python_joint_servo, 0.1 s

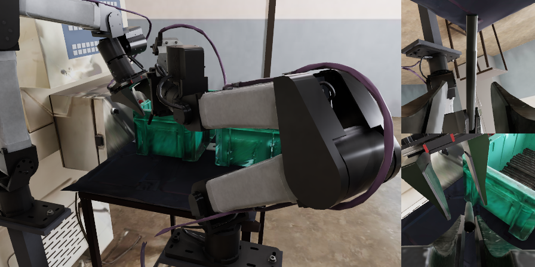R joints 47 36 19 15 5 0, 216 -19 231, 74 67 -3, 67 -74 -1, 10. L joints -20 93 82 -71 28 -76, 250 22 201, -4 -48 -88, 81 -53 25, 45. Camera -418 -317 424, 89 27 -37, 29 -96 -1
right.servo_j([0.826, 0.632, 0.335, 0.267, 0.089, 0.003])
right.gripper.move(0.010)
left.servo_j([-0.347, 1.625, 1.428, -1.235, 0.483, -1.318])
left.gripper.move(0.045)

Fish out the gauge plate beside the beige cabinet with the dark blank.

right.servo_j([0.824, 0.634, 0.330, 0.288, 0.077, 0.003])
right.gripper.move(0.000)
left.servo_j([-0.289, 1.624, 1.556, -1.385, 0.470, -1.251])
